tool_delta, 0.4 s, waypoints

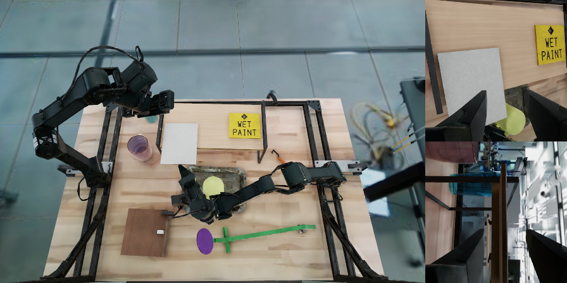R -121 887 301, -51 0 86, -1 -100 0, 34. L -168 708 434, 45 86 22, 89 -44 -11, 32. Camera 1038, -1 91 42, 100 1 0

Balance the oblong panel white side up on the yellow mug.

R500501524499500501501 L500500500500500500499
